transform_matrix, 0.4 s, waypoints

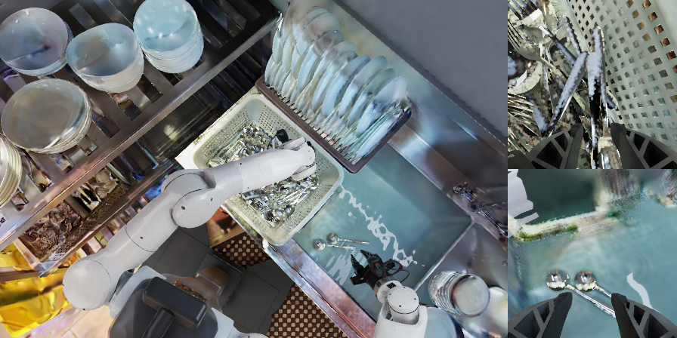R 352 -427 181, 38 46 -81, 77 -64 0, 36. L 553 -56 245, 29 15 -95, 77 -62 13, 24. Camera 233 -88 1367, 19 9 -98, 45 -89 0
right matrix: 0.517 0.768 0.378 0.352 0.618 -0.641 0.455 -0.427 0.592 -0.002 -0.806 0.181; gripper: 0.036
left matrix: 0.565 0.773 0.287 0.553 0.769 -0.620 0.154 -0.056 0.297 0.134 -0.945 0.245; gripper: 0.024

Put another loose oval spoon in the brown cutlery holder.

right matrix: 0.518 0.767 0.379 0.352 0.618 -0.642 0.454 -0.427 0.591 -0.001 -0.806 0.181; gripper: 0.037
left matrix: 0.563 0.777 0.283 0.577 0.775 -0.615 0.145 -0.032 0.286 0.138 -0.948 0.217
